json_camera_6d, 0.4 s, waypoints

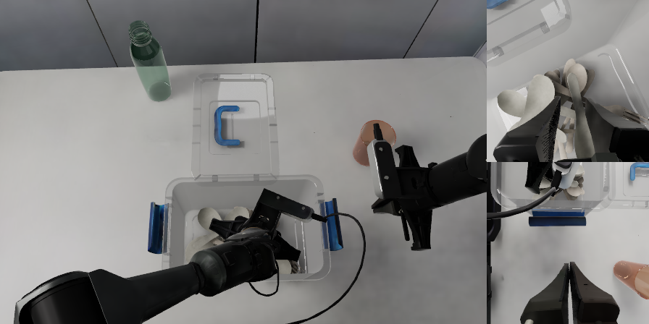R 233 78 696, -38 35 86, -1 -93 37, 0. L 23 139 796, 5 5 100, 94 33 -6, 31. Camera 834, 0 -40 -92
{"right": {"position": [0.233, 0.078, 0.696], "rotation": [-0.925, -0.131, -0.357, -0.012, -0.928, 0.372], "gripper": 0.000}, "left": {"position": [0.023, 0.139, 0.796], "rotation": [0.328, -0.944, 0.029, 0.944, 0.326, -0.058], "gripper": 0.031}}

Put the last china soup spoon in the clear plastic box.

{"right": {"position": [0.233, 0.078, 0.696], "rotation": [-0.926, -0.129, -0.356, -0.012, -0.929, 0.370], "gripper": 0.000}, "left": {"position": [0.022, 0.120, 0.753], "rotation": [0.328, -0.944, 0.031, 0.943, 0.326, -0.062], "gripper": 0.031}}
